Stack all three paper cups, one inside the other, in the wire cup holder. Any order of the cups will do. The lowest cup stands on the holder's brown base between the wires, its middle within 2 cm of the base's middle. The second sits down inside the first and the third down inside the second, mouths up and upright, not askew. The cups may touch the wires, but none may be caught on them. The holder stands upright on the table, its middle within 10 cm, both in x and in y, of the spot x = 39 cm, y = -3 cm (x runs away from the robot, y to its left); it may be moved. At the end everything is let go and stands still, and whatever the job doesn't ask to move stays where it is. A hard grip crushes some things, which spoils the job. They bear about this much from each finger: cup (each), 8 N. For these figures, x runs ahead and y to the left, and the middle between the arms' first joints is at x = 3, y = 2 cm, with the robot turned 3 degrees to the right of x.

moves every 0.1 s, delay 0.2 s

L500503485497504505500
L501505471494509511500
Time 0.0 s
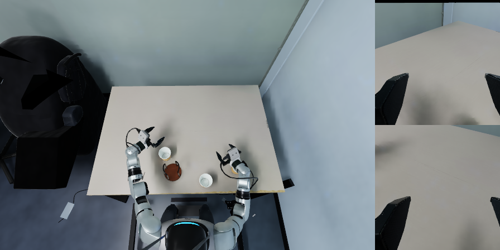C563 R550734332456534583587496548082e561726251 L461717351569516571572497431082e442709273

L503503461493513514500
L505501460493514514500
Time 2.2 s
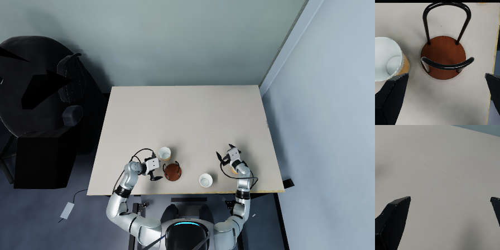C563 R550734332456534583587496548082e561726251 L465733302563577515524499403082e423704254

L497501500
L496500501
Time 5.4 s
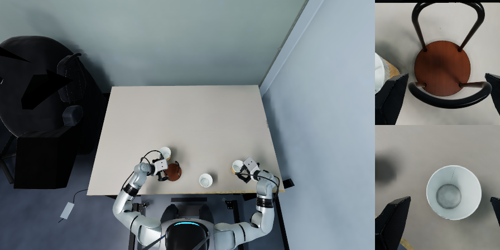C563 R573736304462579548579501562082e576707241 L472744304562577515525499403082e427711257

R511501492496501498500 L502503500
R509500494497501498500 L501502500
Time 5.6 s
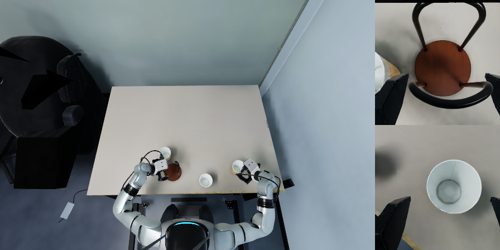C563 R574737303462581546578501563082e577706241 L472744304562577515525499403082e427711257

R507500496 L501502500
R506500498e502493498
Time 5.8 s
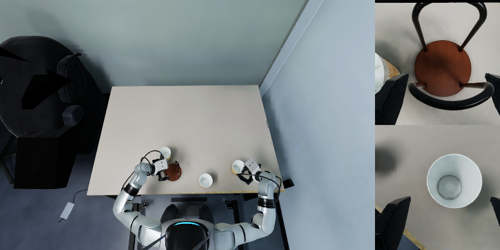C563 R575737302463582544578502563082e577705241 L472744304562577515525499403082e427711257

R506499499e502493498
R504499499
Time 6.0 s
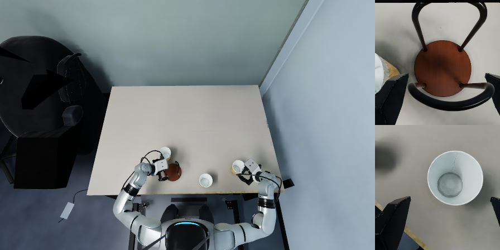C563 R576737301464583543578501563082e577705240 L472744304562577515525499403082e427711257

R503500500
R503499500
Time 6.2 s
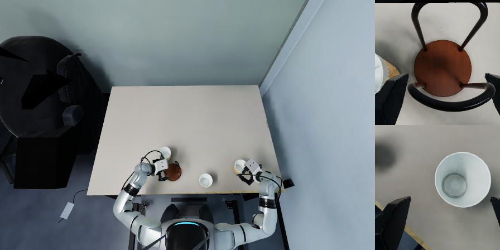C563 R576737301464583543578501563082e577704240 L472745304562577515525499403082e427711257

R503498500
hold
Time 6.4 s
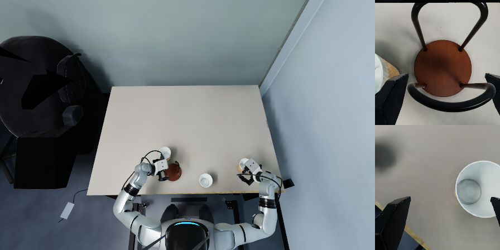C563 R576737301464583543578501562082e577704240 L472745304561577515525499403082e427711257

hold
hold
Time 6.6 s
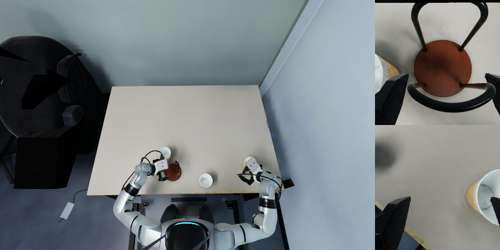C563 R577737301464583543578501562082e577704240 L472745304561577515525499403082e427711257

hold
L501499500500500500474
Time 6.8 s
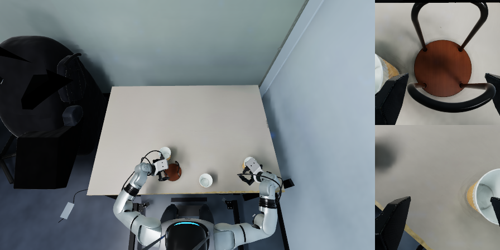C563 R577737301464583544579501562082e577704240 L472745304561577515525499403082e427711257

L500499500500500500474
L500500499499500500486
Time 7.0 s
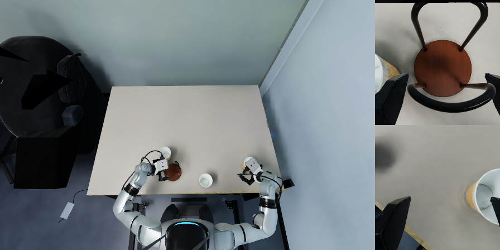C563 R577737301464583544579501562082e577703240 L472745304562577515525499403070e427711257

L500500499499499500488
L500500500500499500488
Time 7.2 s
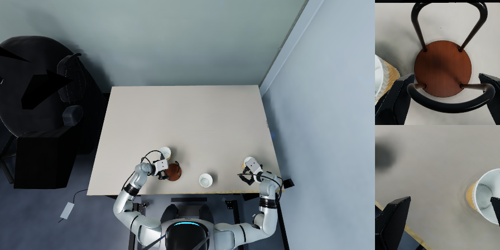C563 R577736301464583544579501562082e577703240 L472744304562577515525499403068e427711257

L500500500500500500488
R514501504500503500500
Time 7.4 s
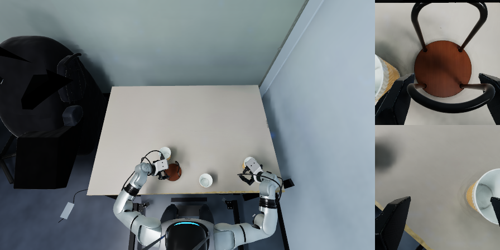C563 R577736301464583544579501562082e577703240 L472744304561578515525499403068e427711257

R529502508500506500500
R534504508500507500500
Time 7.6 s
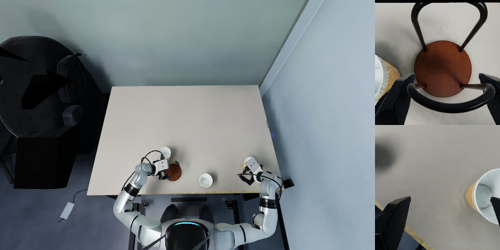C563 R578736302464582544579501561082e577703241 L472744304561578515525499403068e427711257

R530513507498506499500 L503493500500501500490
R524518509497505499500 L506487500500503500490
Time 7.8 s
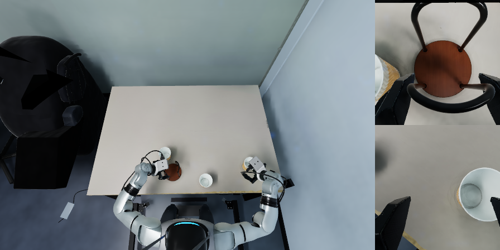C563 R584735304466581548582500557082e576703244 L472744304561578515525499403068e427711257

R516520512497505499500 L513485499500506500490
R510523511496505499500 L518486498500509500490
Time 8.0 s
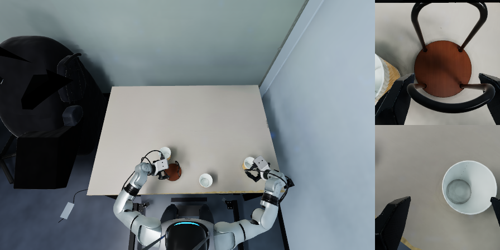C563 R587736306467581549583500555082e576703246 L473744305561578515525499403068e427711258

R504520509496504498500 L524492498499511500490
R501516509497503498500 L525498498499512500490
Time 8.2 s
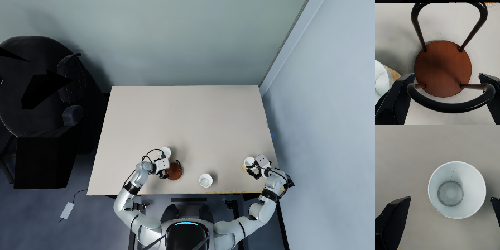C563 R590740309469581550586501552082e573703252 L476740305562578512520500402068e428709261

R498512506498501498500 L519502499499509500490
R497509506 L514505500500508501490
